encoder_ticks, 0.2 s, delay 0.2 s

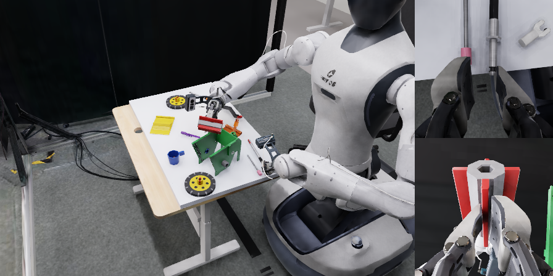R joints -96 -31 80 -95 55 -18 44, 451 -234 227, 59 80 11, 14 4 -99, 6. L joints 59 -61 -24 -101 45 -37 -44, 269 -59 62, -15 -70 -69, -99 11 10, 21. Camera 880 695 971, -32 -71 -63, -91 41 0
951,1694,2958,967,2674,1840,2547,6,2714,1348,1777,900,2558,1629,1552,21

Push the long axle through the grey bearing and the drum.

951,1694,2958,967,2674,1840,2547,0,2733,1363,1795,870,2639,1633,1578,21
